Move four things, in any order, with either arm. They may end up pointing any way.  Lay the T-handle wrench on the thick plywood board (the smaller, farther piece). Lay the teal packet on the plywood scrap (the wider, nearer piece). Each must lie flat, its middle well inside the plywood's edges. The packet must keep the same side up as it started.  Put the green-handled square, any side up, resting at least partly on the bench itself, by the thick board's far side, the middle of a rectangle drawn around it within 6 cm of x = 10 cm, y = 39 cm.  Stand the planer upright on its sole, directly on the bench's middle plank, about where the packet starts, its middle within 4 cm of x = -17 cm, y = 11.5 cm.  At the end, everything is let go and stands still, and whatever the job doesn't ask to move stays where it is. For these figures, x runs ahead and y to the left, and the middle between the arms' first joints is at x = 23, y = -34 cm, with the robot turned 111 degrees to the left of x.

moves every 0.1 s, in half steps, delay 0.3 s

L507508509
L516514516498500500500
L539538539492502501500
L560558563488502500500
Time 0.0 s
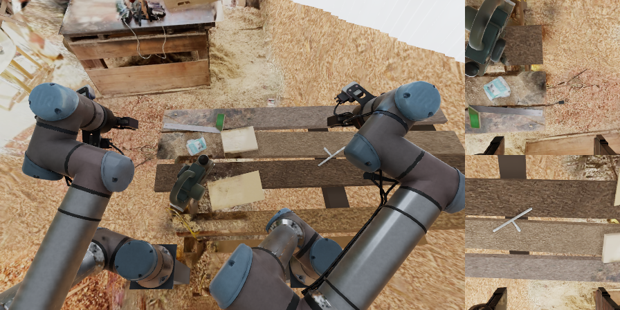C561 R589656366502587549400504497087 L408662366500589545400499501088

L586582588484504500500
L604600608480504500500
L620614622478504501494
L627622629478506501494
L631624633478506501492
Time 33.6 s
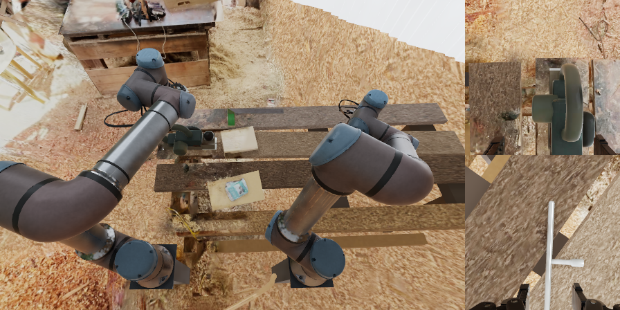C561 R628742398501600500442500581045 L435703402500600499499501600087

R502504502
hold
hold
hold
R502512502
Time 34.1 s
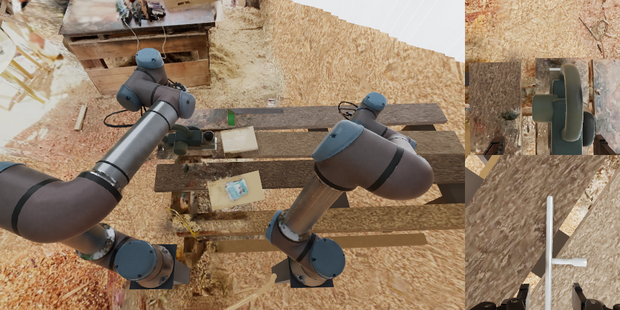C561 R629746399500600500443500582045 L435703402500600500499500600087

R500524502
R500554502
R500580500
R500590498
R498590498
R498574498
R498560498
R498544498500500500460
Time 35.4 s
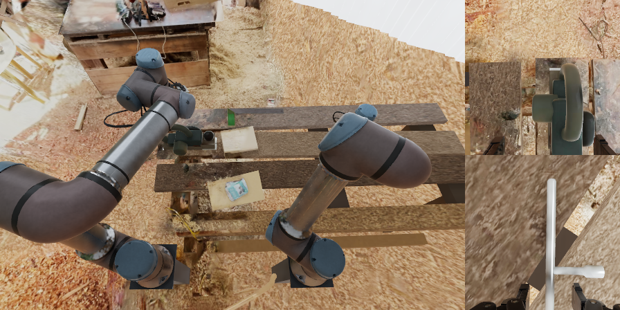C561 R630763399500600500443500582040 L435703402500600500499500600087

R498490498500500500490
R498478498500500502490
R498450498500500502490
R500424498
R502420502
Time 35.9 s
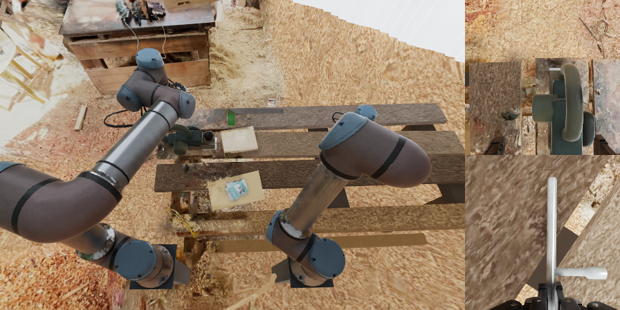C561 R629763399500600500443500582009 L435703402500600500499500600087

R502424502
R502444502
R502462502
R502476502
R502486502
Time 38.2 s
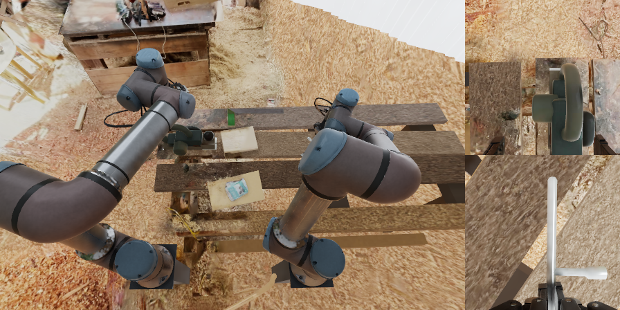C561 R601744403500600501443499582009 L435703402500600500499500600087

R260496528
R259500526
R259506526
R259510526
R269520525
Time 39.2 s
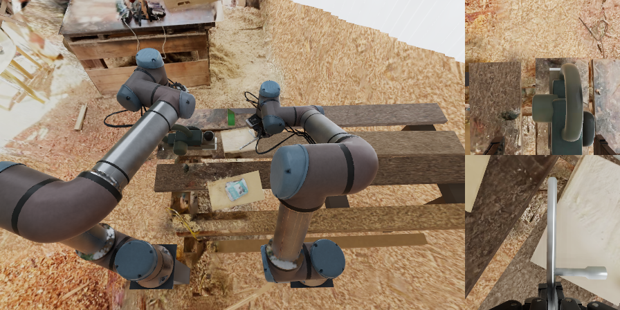C561 R527745413500600500443499582009 L435703402500600500499500600087

R468536502
R484528500
R492518499498500498526
R496512499498500498526
R498508498498500498526
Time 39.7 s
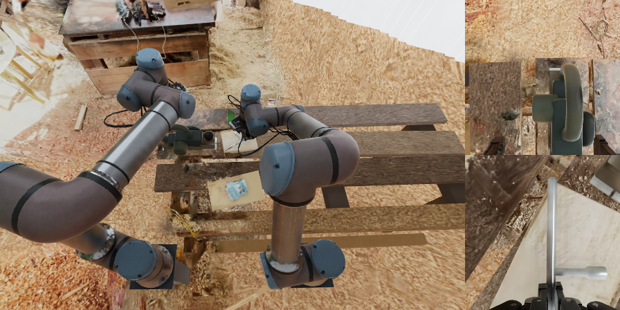C561 R516751414500600500443500582009 L435703402500600500499500600087

R498504498498500500526
R500504498500500500521
R500504498500500500506
hold
hold
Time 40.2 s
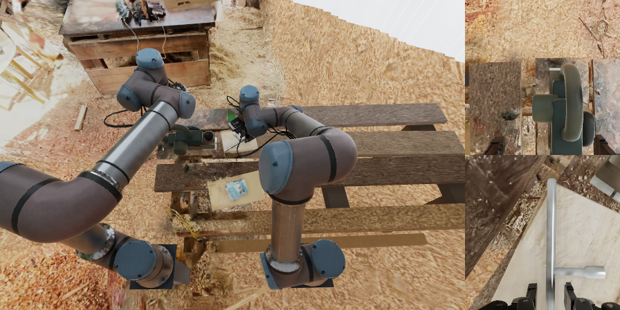C561 R515753414500600500443500582032 L435703402500600500499500600087

hold
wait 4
R500486500
R500472500
R506432497500500500506
R510392497500500500506
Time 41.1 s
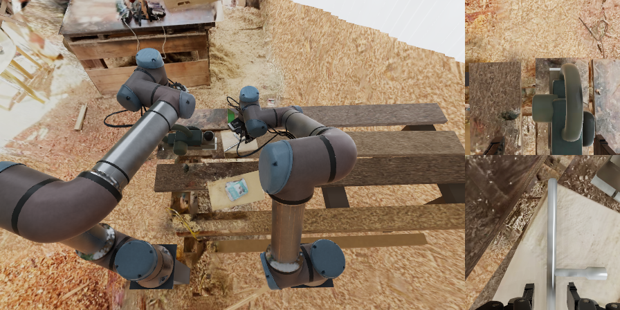C561 R515753414500600500443500582035 L435703402500600500499500600087

R530354484500500500525
R547326472500500500525
R562328462502500500540
R571338455502500500539
R564374460502500500536
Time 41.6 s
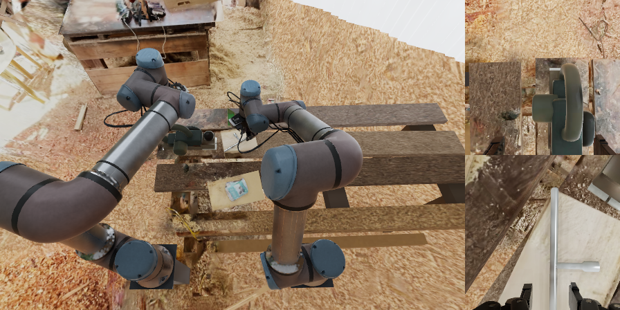C561 R517743413500600499443501582040 L435703402500600500499500600087

R552404465502500500526
R535438475500500500517
R522464485500500500507
R513480492
R508488497
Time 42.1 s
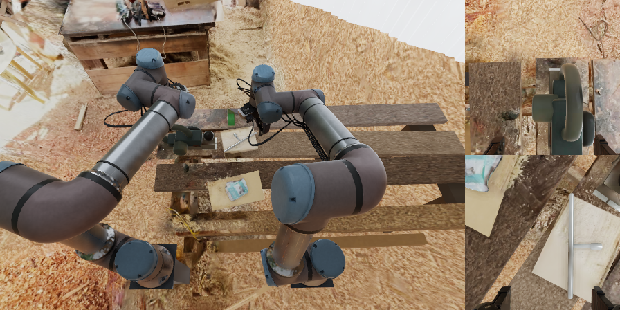C561 R526721407500600500443500582084 L435703402500600500499500600087

R504492500
R502494500
R502494500
R502494500
R502496500
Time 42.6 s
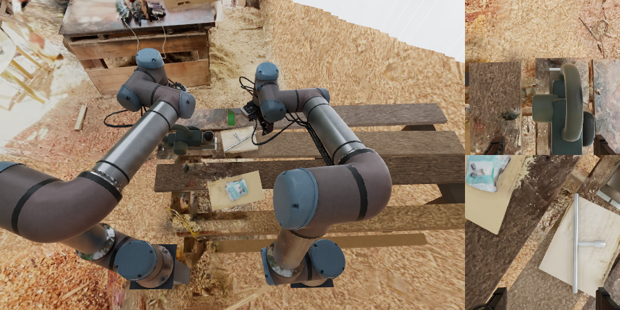C561 R528719406500600499443501582087 L435703402500600500499500600087

hold
hold
hold
hold
hold
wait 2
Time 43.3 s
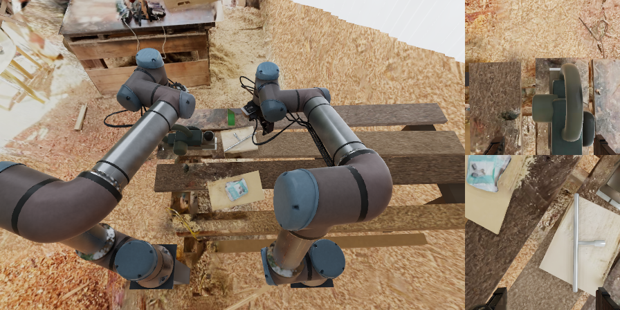C561 R528718406500600500443500582087 L435703402500600500499500600087

hold
hold
hold
hold
hold
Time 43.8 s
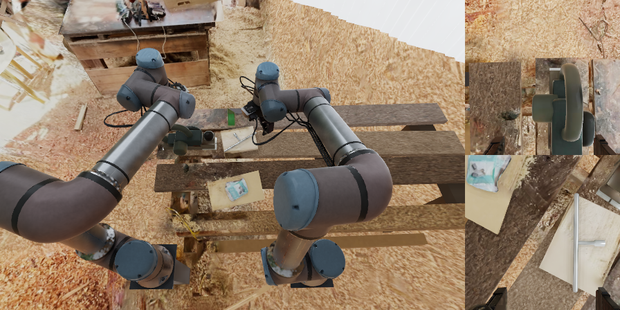C561 R528718406500600500443500582087 L435703402500600500499500600087

hold
hold
hold
hold
hold
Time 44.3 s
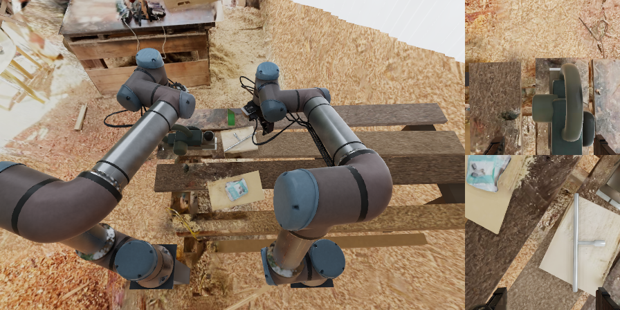C561 R528718406500600500443500582087 L435703402500600500499500600087

done
